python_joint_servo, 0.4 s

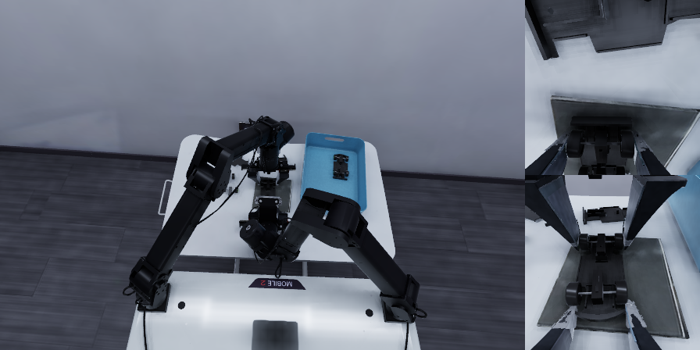R joints 66 136 55 37 58 39, 300 25 14, 91 1 -41, 1 -100 1, 43. L joints -34 150 125 -68 1 -35, 393 27 23, -10 0 -100, 2 -100 0, 50. Camera -169 36 938, 54 1 -84, 4 -100 1
right.servo_j([1.160, 2.367, 0.952, 0.645, 1.004, 0.676])
right.gripper.move(0.043)
left.servo_j([-0.601, 2.614, 2.187, -1.194, 0.026, -0.616])
left.gripper.move(0.050)

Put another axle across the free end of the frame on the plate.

right.gripper.move(0.036)
left.servo_j([-0.601, 2.615, 2.186, -1.191, 0.026, -0.623])
left.gripper.move(0.065)
